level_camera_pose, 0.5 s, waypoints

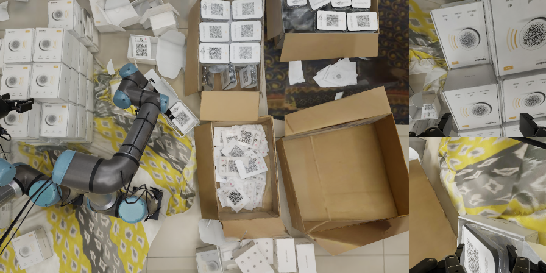R -175 1410 244, 50 70 -50, -52 71 48, 57. L -705 1089 256, 8 87 48, -98 -2 19, 88. Camera 1529, 0 100 10, 100 0 0
R456852311550570450448571548057 L324772314508587548402498519088

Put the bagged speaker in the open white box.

R457853310527594477433535565070
